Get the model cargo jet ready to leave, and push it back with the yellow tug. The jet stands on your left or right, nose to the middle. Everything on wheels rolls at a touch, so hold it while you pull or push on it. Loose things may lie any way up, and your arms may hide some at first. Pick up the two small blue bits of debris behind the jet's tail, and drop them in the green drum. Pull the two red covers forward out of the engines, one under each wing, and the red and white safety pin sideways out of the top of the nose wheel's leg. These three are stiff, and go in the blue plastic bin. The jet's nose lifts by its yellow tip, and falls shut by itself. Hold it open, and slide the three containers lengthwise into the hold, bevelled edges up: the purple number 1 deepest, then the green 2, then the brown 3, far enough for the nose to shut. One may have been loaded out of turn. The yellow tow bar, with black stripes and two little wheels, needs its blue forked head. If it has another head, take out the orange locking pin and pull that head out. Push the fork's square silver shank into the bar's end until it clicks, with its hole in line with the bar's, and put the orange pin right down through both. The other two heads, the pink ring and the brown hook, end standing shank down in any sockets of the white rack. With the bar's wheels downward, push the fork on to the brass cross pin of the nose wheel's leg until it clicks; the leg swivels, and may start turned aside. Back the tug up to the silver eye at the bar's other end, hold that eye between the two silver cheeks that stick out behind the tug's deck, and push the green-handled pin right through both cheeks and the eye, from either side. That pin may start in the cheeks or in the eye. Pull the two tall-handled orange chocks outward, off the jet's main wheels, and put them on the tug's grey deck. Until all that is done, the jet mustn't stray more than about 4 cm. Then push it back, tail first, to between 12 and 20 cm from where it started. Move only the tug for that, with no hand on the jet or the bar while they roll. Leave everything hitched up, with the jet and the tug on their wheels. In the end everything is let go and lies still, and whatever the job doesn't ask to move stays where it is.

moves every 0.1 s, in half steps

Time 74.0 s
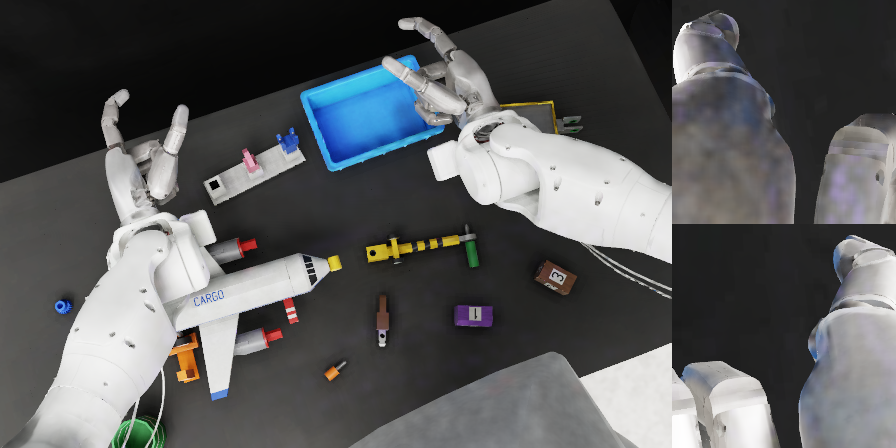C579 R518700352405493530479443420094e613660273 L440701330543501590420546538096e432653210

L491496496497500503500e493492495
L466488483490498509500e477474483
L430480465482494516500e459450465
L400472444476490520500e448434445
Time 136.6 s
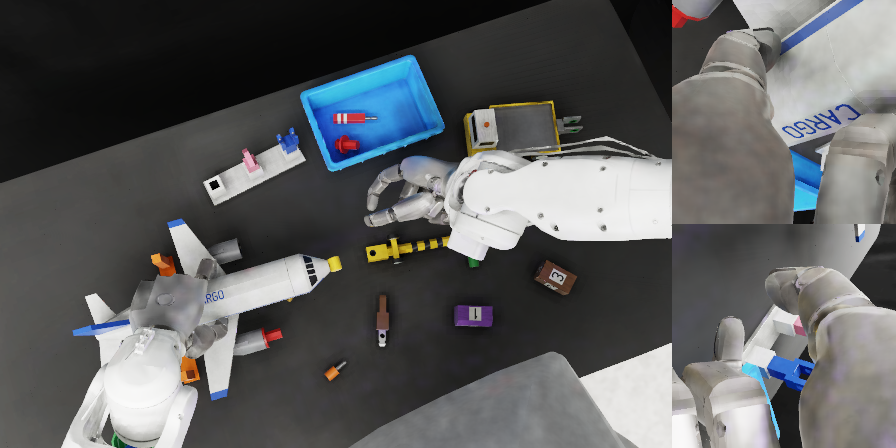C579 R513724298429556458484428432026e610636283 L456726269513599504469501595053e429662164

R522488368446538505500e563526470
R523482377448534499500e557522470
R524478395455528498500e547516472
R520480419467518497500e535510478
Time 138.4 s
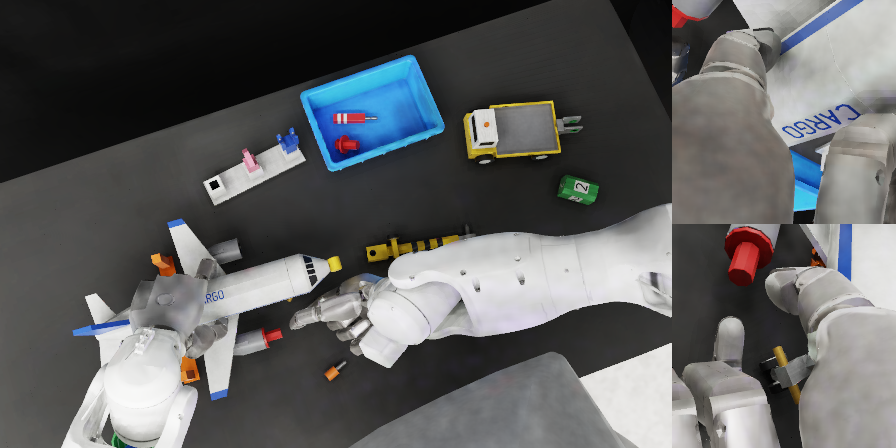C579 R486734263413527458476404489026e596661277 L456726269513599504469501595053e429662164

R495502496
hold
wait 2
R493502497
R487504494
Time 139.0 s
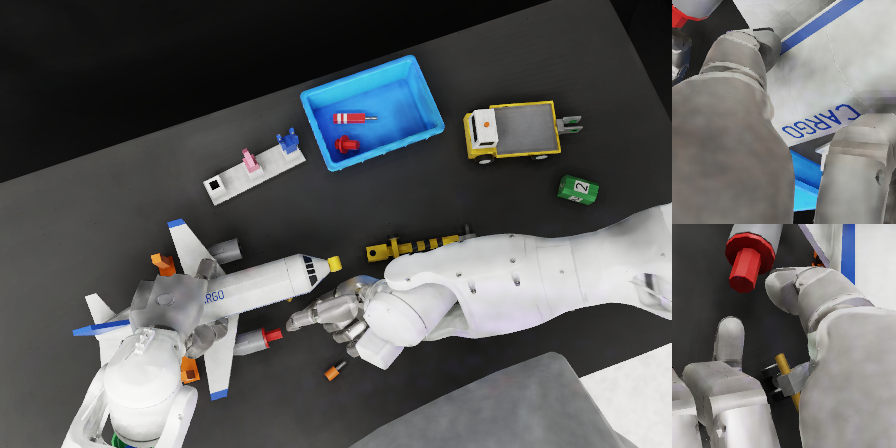C579 R485734262413526458476404489026e595662277 L456726269513599504469501595053e429662164

R487504494503500499500
R489504495
R489504495e482490507
R491504496e481488509
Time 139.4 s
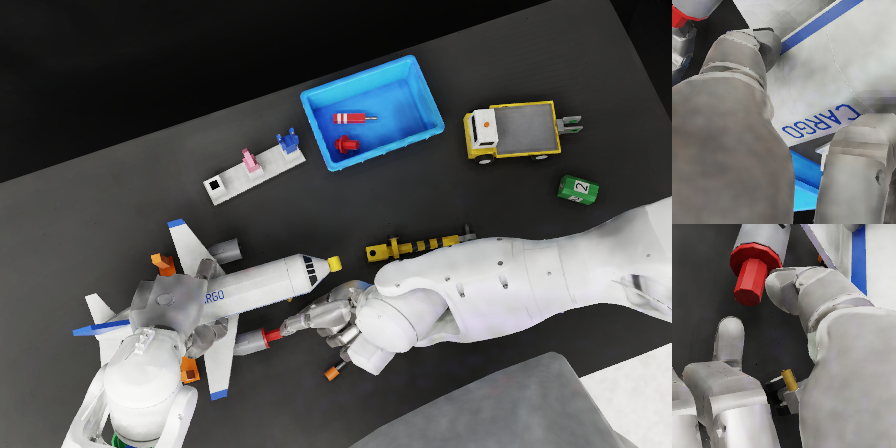C579 R483735261413527459475404488026e592662278 L456726269513599504469501595053e429662164

R490500498
R494502498
R494502498
R494502498
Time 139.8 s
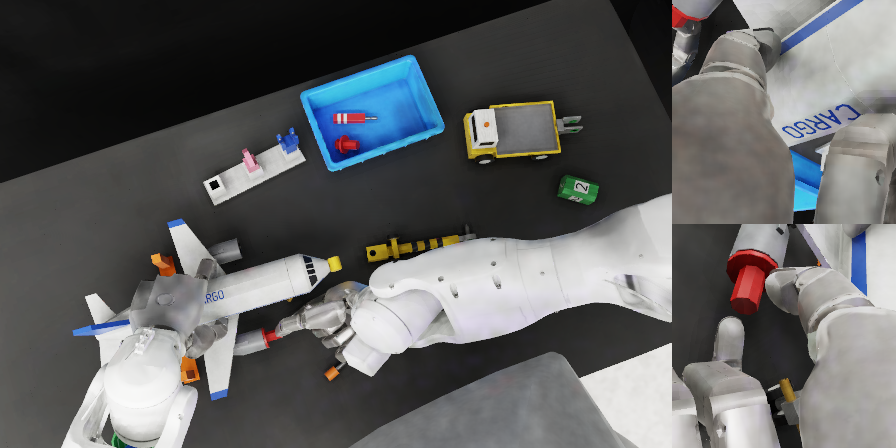C579 R481736260413527458476404488026e590662278 L456726269513599504469501595053e429662164

R494502498
R494502498
R493502497e485492504
R492502499e485492504
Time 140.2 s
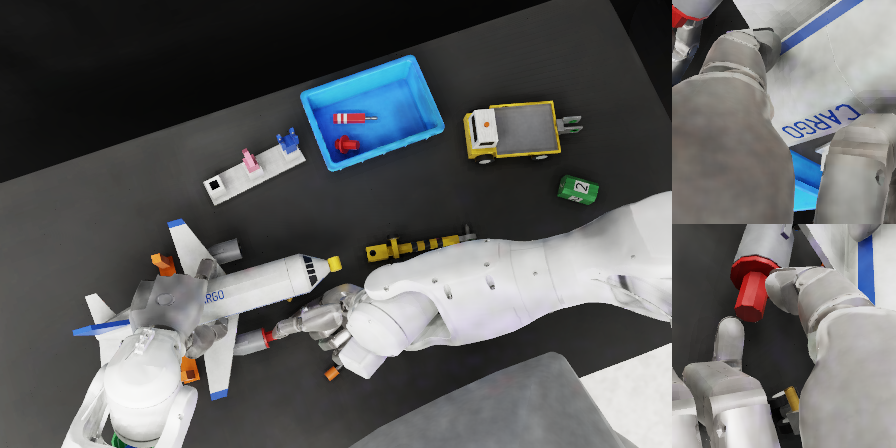C579 R480736260413527459475404488026e588661278 L456726269513599504469501595053e429662164

R491500501
R494502498
R495502496
R493502497
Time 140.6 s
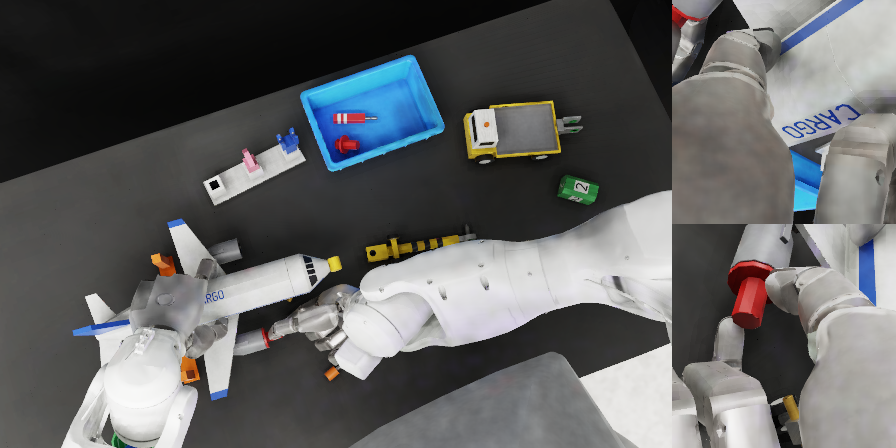C579 R479737259413527459476404488026e586662278 L456726269513599504469501595053e429662164

R493502497
R496500498501500498473
R500500500501500498473
R500500500500500500490
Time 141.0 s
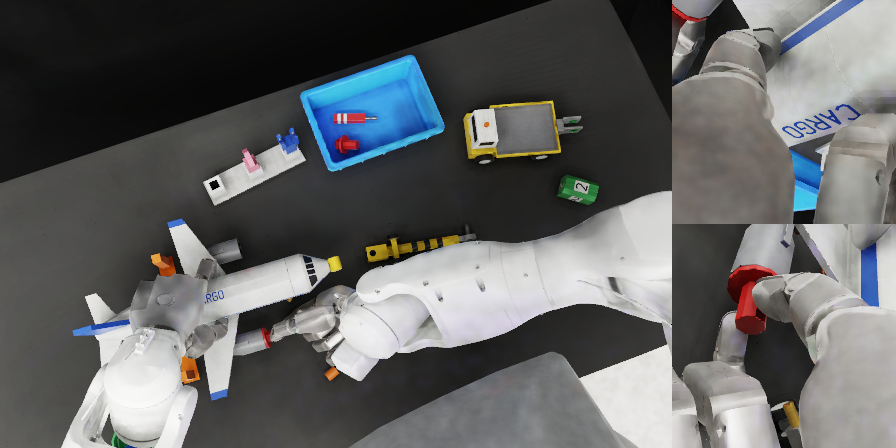C579 R478737259413528459475404488013e586662278 L456726269513599504469501595053e429662164

R500500500500500500490
R500500500500500500490
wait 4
R504500502
R509500504
R511500505
R509500504
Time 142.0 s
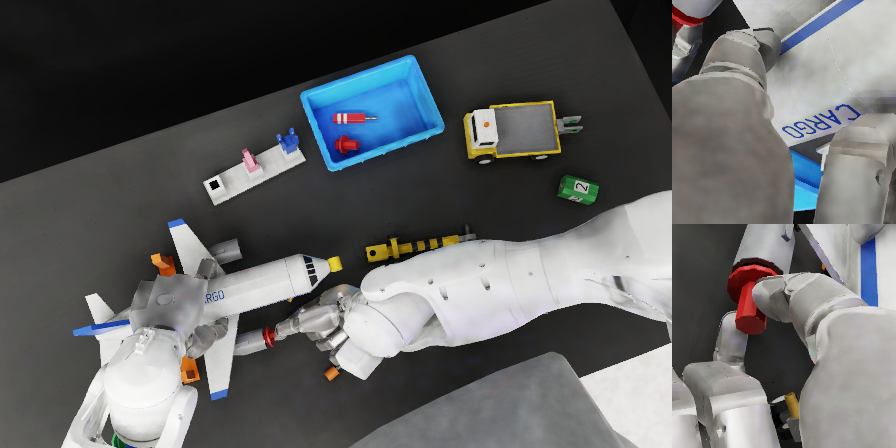C579 R480737259413528459475404488013e587661278 L456726269513599504469501595053e429662164

R509500504
R507500503
R506500502
R506500502
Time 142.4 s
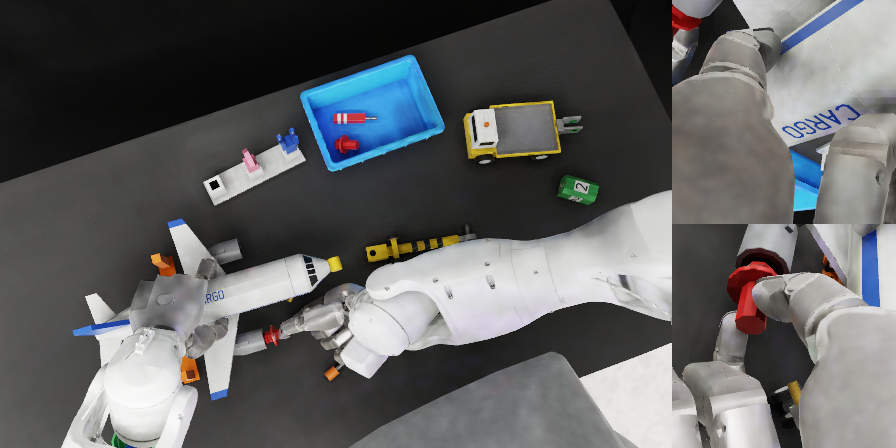C579 R481737260413528459475404488013e588661278 L456726269513599504469501595053e429662164

R507498503
R507498503
R507500503
R506500502
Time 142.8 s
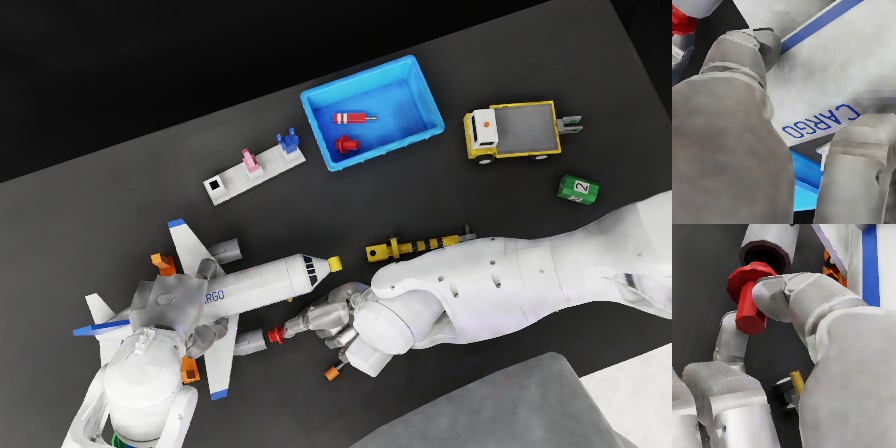C579 R483737260413528459475404488013e590661278 L456726269513599504469501595053e429662164

R505498504
R507498503
R507500503
R504500502e498490506
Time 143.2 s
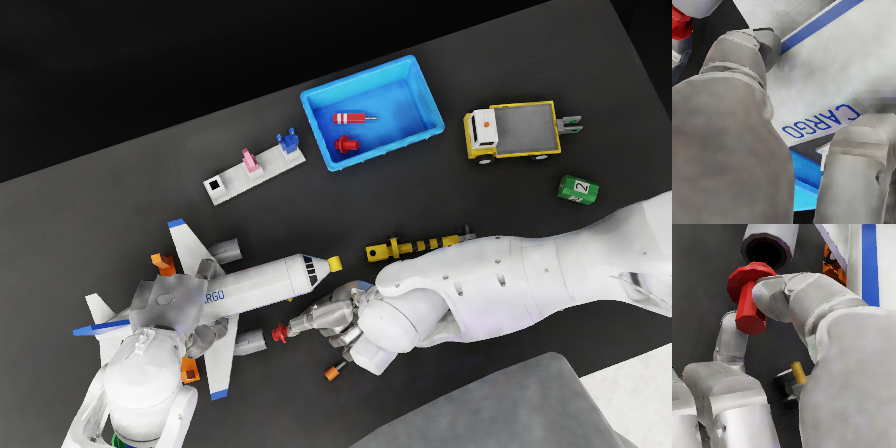C579 R484737261413528459475404488013e591660279 L456726269513599504469501595053e429662164

Re496490505
hold
hold
hold
R512490507e514494504
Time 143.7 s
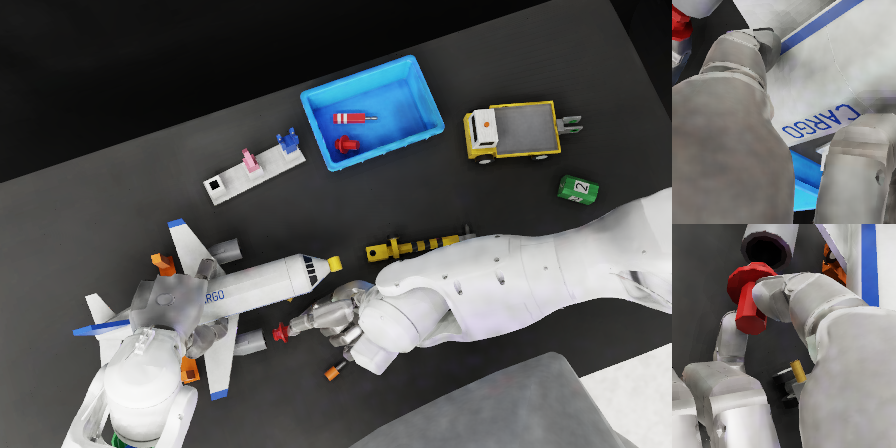C579 R485737261413528459475404488013e592658279 L456726269513599504469501595053e429662164

R543464523499502497490e548474510
R576432537498504495490e587450511
R594410540499506493490e610436504
R594402534501506494490e611434489
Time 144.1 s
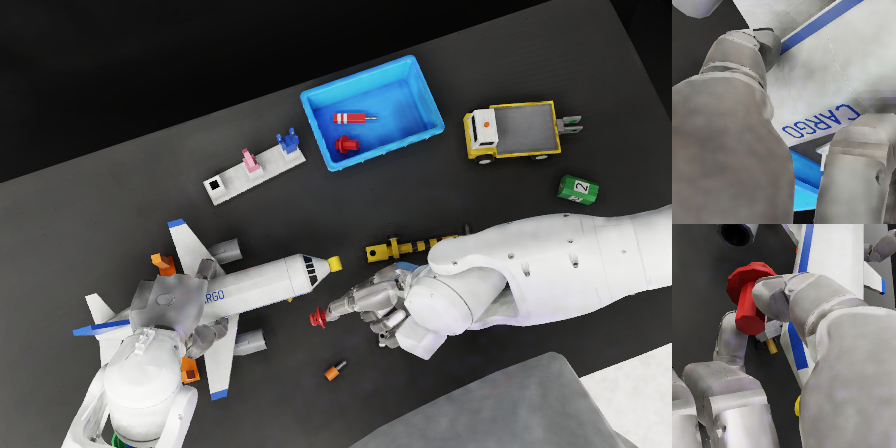C579 R501720266414530460472405490013e608649280 L456726269513599504469501595053e429662164

R578412521e595444482
R550444511e560466482
R519480506e523488492
R503498503
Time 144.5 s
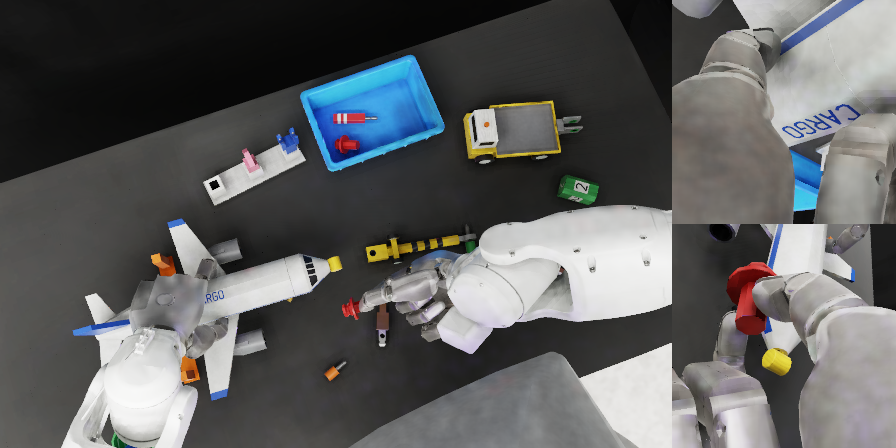C579 R509710268413531461471405490013e620642278 L456726269513599504469501595053e429662164

hold
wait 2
R499504508503500499490e497498501
R494512528511496500490e491496507
R490522554523490503490e480492511
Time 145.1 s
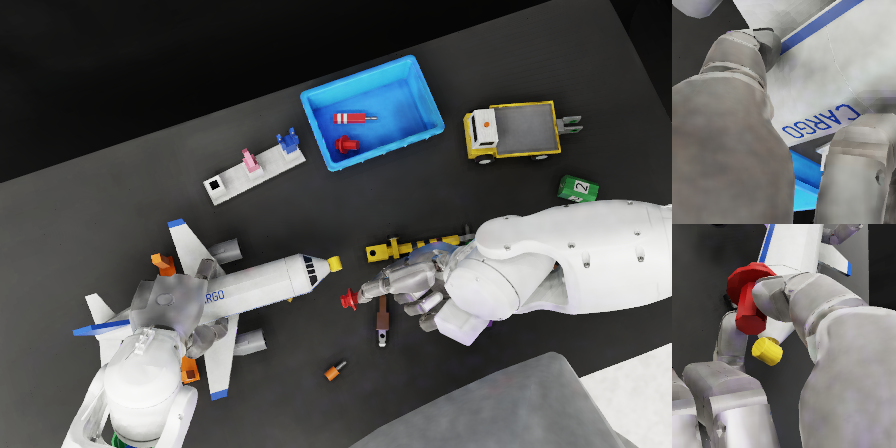C579 R508713273414533461471406483013e618641279 L456726269513599504469501595053e429662164

R487528575533482505490e471488516
R489530591538476503490e463484519
R492532603543470501490e458480521
R500530611547464496490e454478521
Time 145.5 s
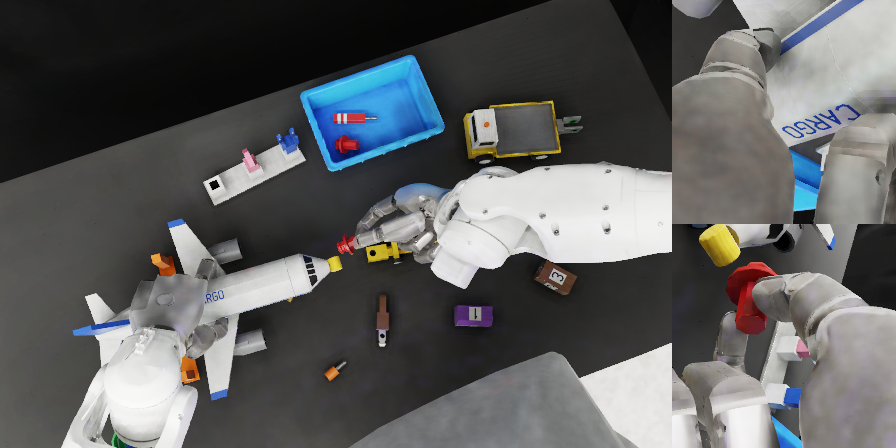C579 R507720295422545456480416450013e610637283 L456726269513599504469501595053e429662164

R509524615547462492490e452474521
R519516617545458487490e451470518
R529506615541458481490e452468514
R534496608538464477490e456468511
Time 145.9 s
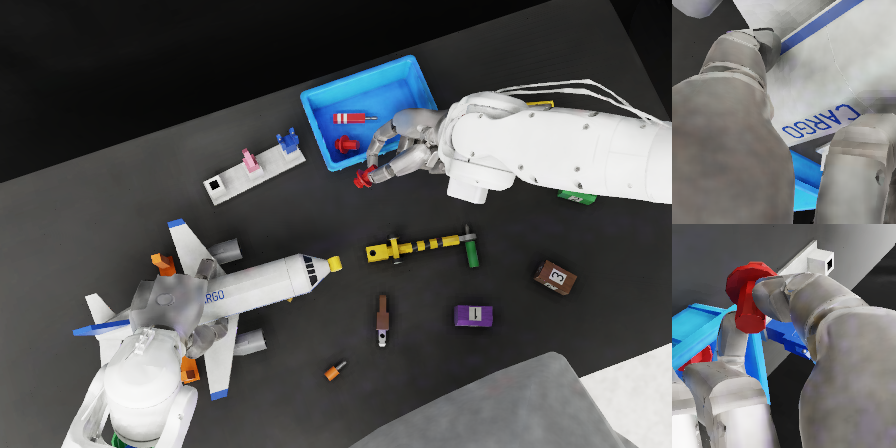C579 R513723320444569454491440420013e600631287 L456726269513599504469501595053e429662164

R537488596532468477490e459470509
R534482582525474478490e467474505
R528482562519480482490e477482503
R515488535511488490490e487490501
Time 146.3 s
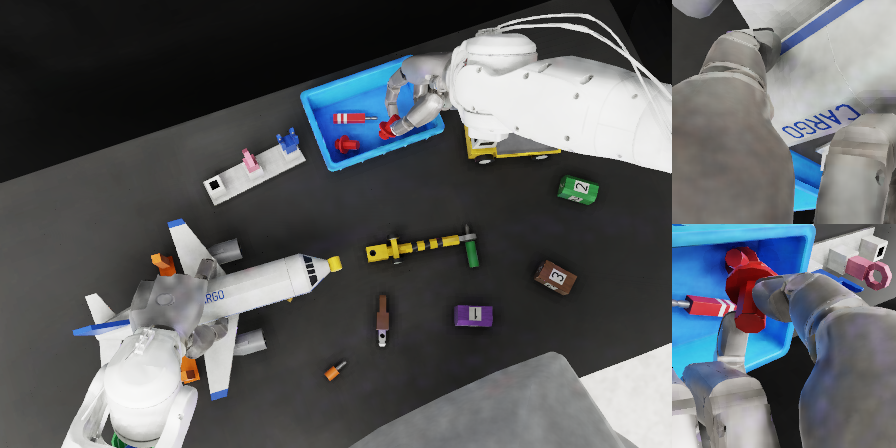C579 R520720336463583459499456410013e594627288 L456726269513599504469501595053e429662164

R506494511e496496500
R502500501
hold
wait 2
R509530524513502490490e485518500
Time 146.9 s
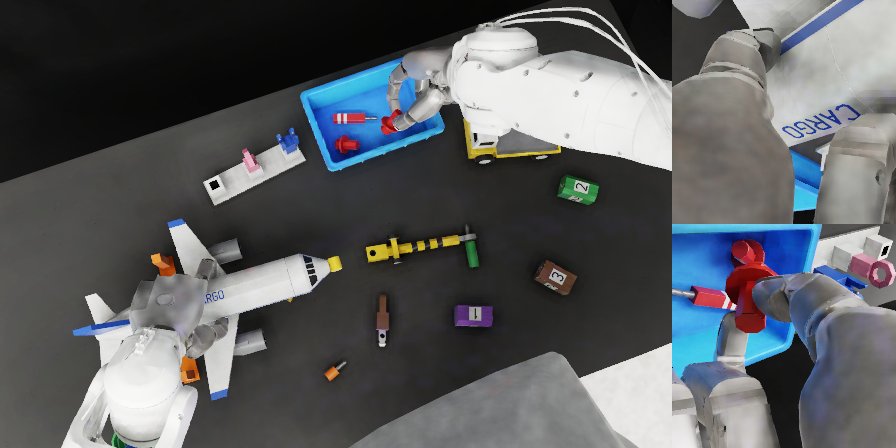C579 R521721339465586462498459409013e592627288 L456726269513599504469501595053e429662164

R527580568537500475490e455550498
R525582568540498474490e450556496
R508538523516498487490e476528496
R499506502
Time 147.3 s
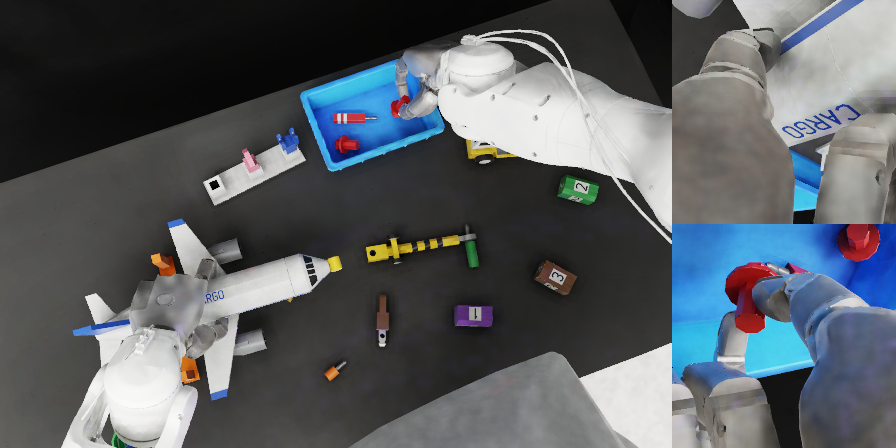C579 R524732348478595479495478403013e585635287 L456726269513599504469501595053e429662164

hold
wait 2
R499512502
R499524502
R499524497
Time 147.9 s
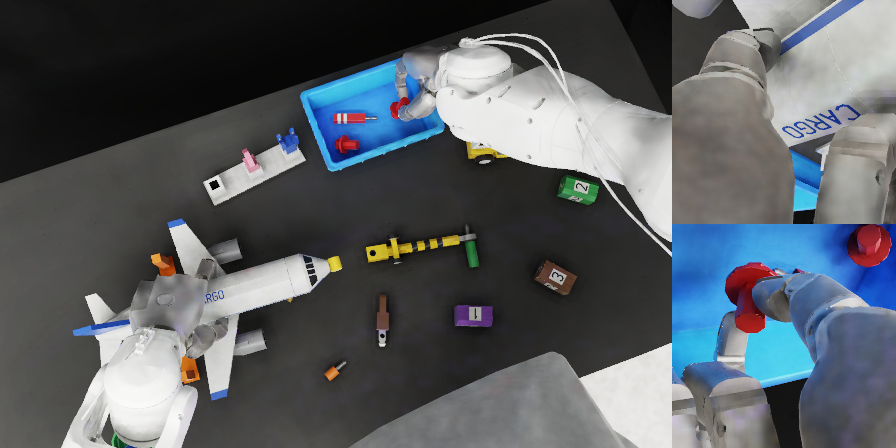C579 R524735349478595479494478403013e584637287 L456726269513599504469501595053e429662164

R499520497
R500520500
R500514500
R498504499499500502520
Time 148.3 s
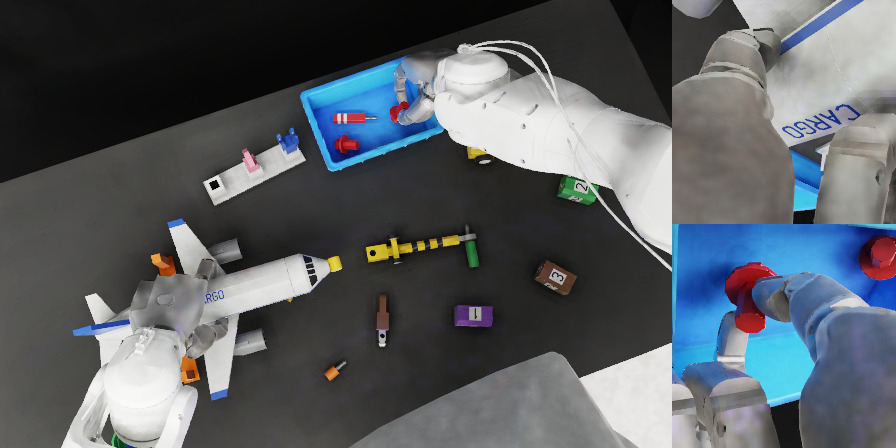C579 R524739348478595479495478403013e583640286 L456726269513599504469501595053e429662164

R498500499499500502520
R500500500500500500513
hold
hold
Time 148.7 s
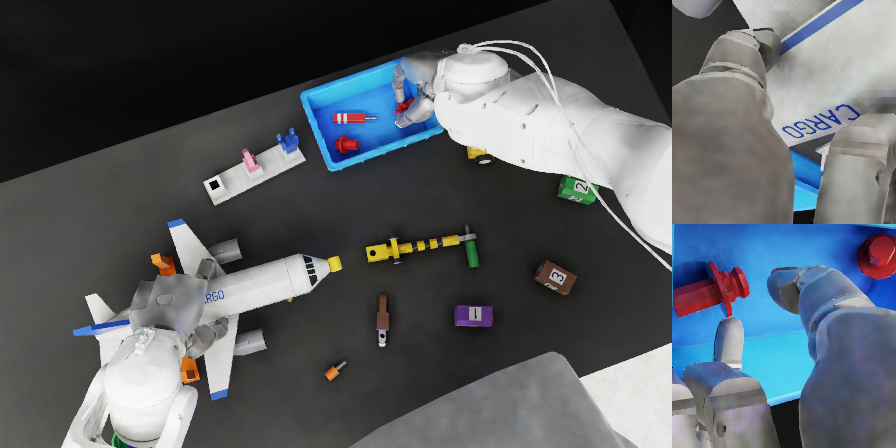C579 R524739348477595479495477403027e583640286 L456726269513599504469501595053e429662164

hold
hold
R500488500
R500476500
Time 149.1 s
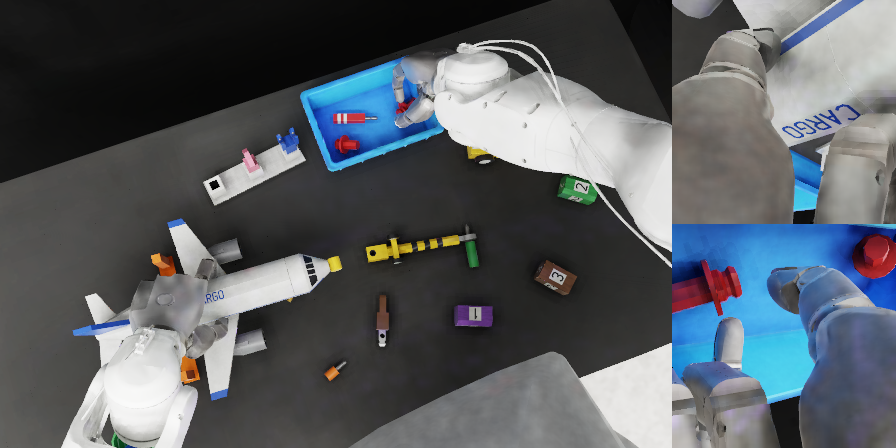C579 R524737348478595479495477403027e584638287 L456726269513599504469501595053e429662164

R501472503
R502476501
R502474501
R499472502
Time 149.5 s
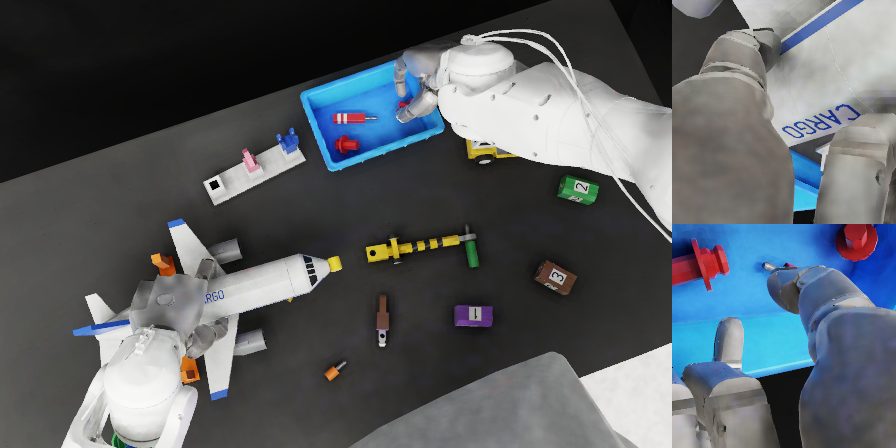C579 R524731348478595479495477403027e586634287 L456726269513599504469501595053e429662164

R499472502
R502484501
R502496501
hold
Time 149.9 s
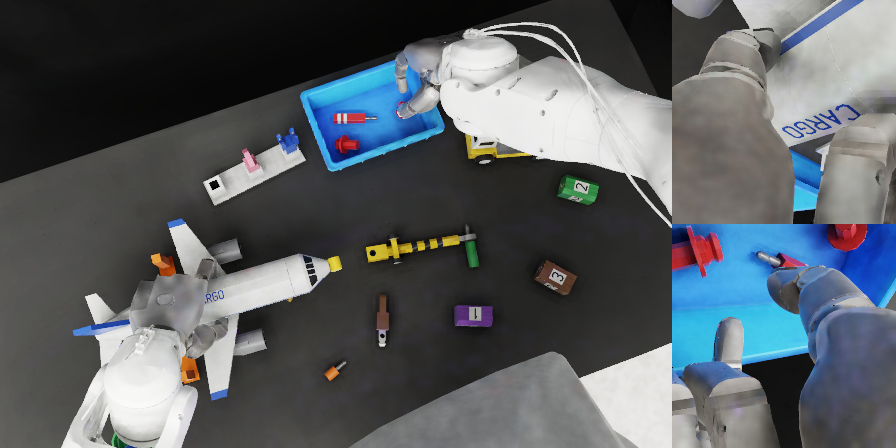C579 R524729348478595479495477403027e587632288 L456726269513599504469501595053e429662164

hold
hold
L500500500500500500524
L500500500500500500524
L500500500500500500518
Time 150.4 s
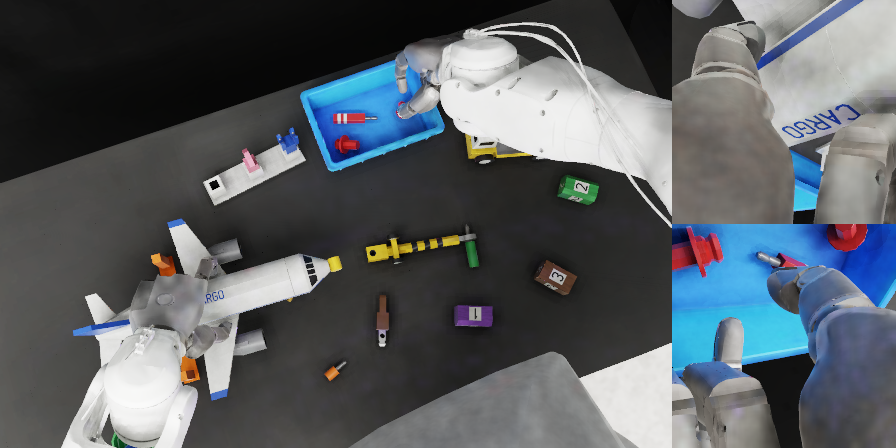C579 R524729348478595479495477403027e587632288 L456726269513599504469501595069e429662164

hold
hold
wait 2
L497488501
L497476501
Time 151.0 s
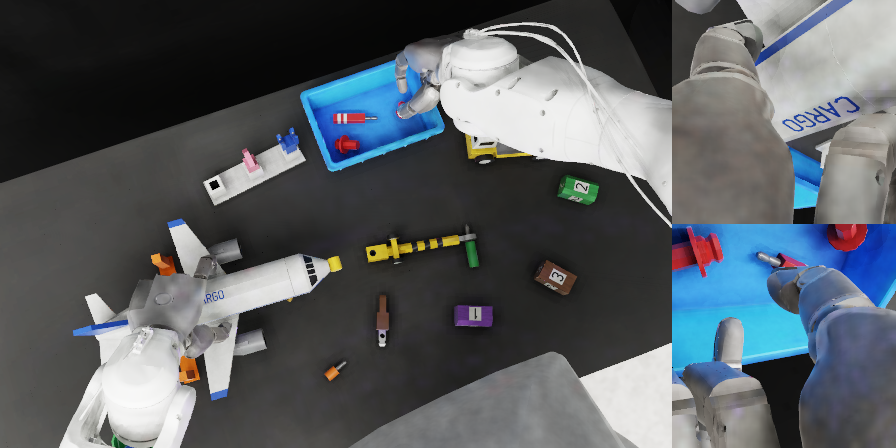C579 R524729348478595479495477403027e587632288 L456724269513599504469501595071e429662164

L498472499
L498480499
L498482499
L498474499
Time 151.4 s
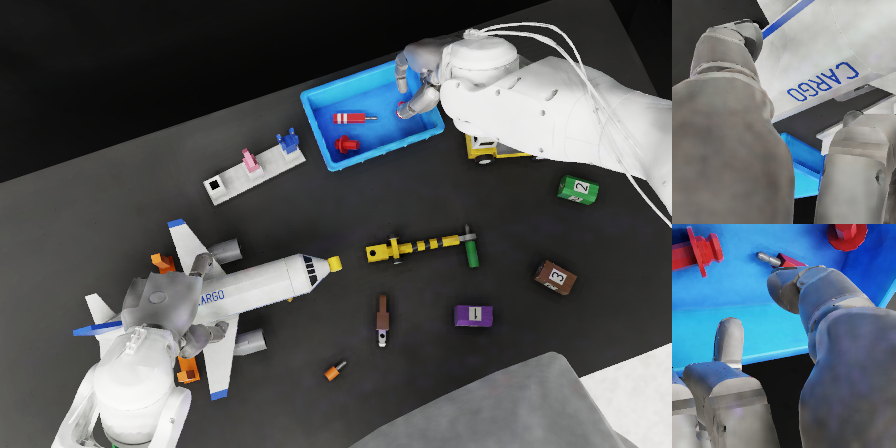C579 R524729348478595479495477403027e587632288 L455719269513599504469501595071e428660163

L498478499
L498490499
hold
hold
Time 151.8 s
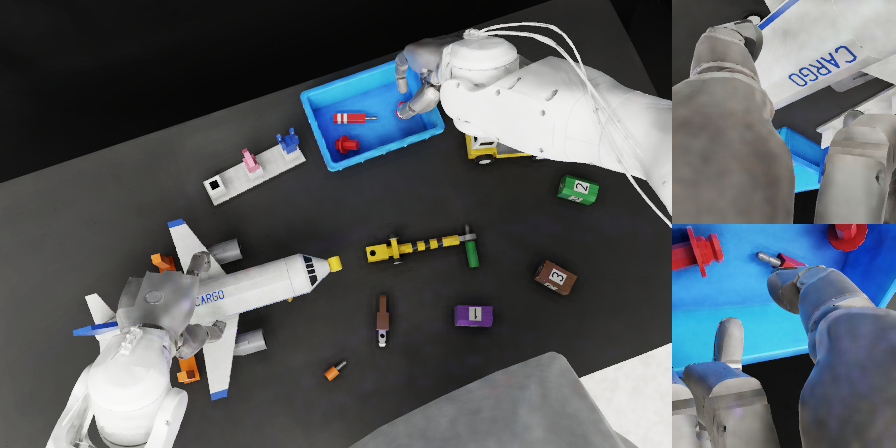C579 R524729348478595479495477403027e587632288 L455717268513599504469501595071e428660164

hold
L525504507498500499500e510520513
L584506523496500500500e533558540
L628496536496502500500e552582562
L608484533e546562555
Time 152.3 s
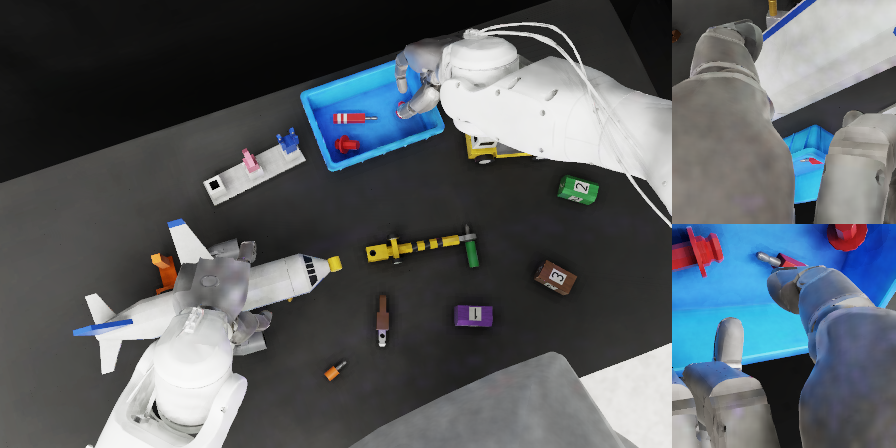C579 R524729348478595479495477403027e587632288 L473717273512599500469503595071e434670171

L548490516e520524524
L509498504
hold
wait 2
L511504505e508508506
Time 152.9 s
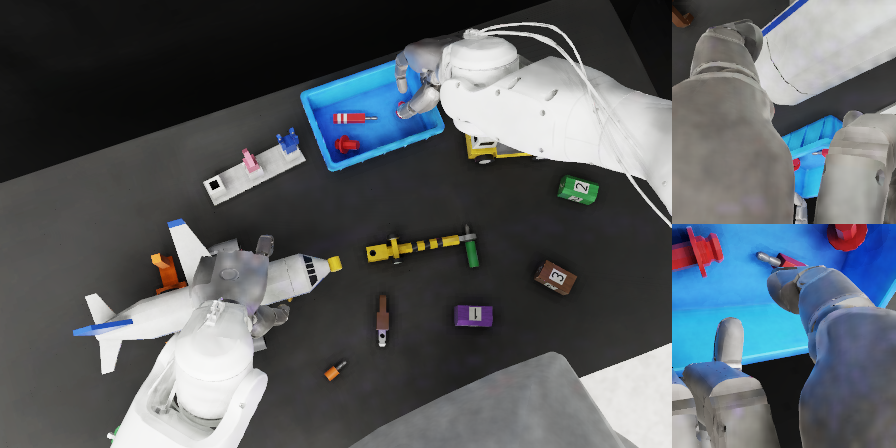C579 R524729348478595479495477403027e587632288 L477716275513599501469503595071e437674174

L542512518502500496500e529530519
L575518532504500495500e554548532
L593516536506500496500e569554536
L592510533505502493500e568546534
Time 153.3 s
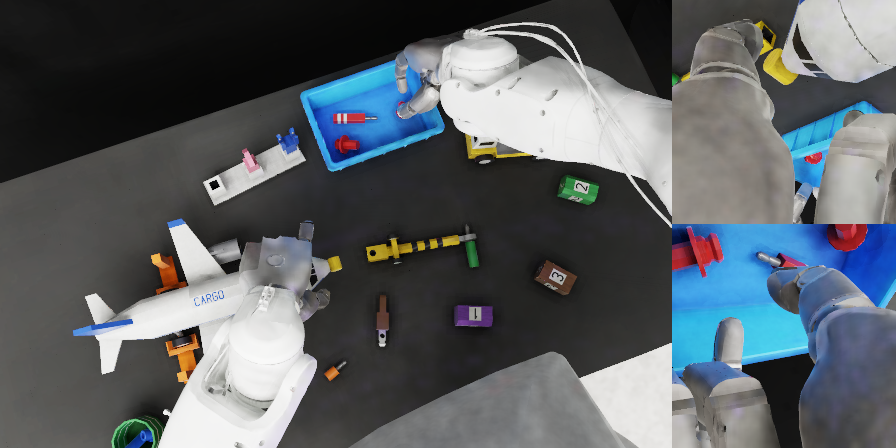C579 R524729348478595479495477403027e587632288 L492720281515599504469501595071e447682180

L565504521e547528522
L527500507e518510508
L504500502
hold
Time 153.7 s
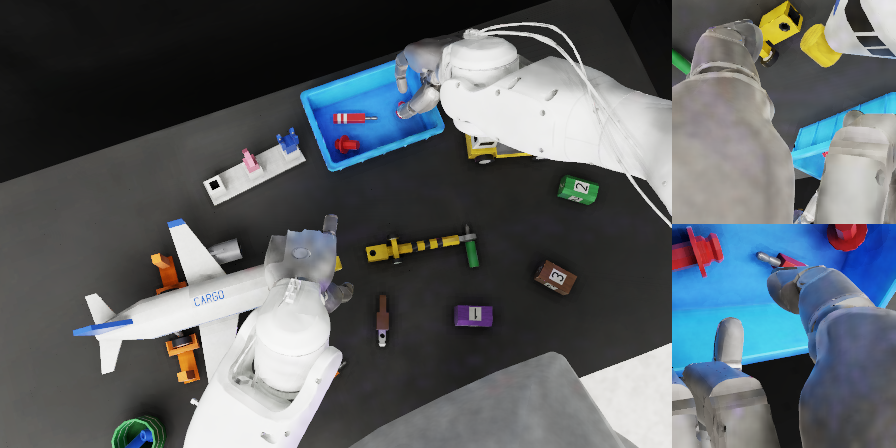C579 R524729348478595479495477403027e587632288 L498720283517598504470501595071e452685183

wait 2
L500504500502500501495
L500510500502498501495
L503512499500498500493
L503510499500500500493
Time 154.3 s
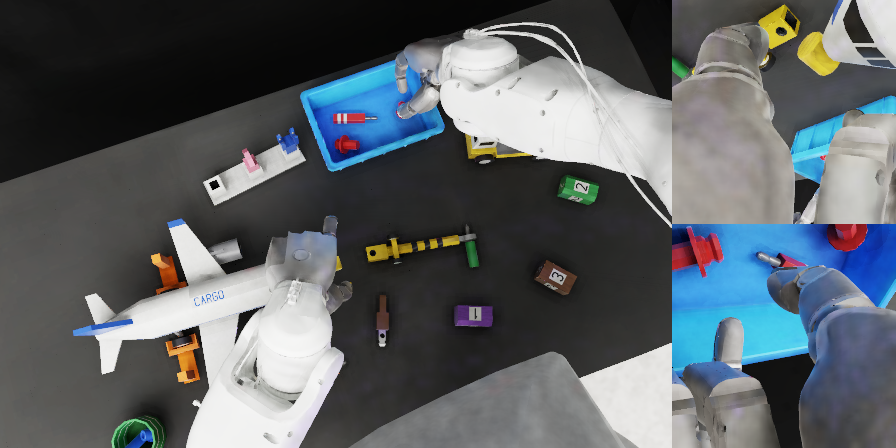C579 R524729348478595479495477403027e587632288 L498722283516599505469500595064e452685182

L500508500500500500493e489494506
L500508500500500500493e489492506
L499506502500500500493
L502504501500500500493
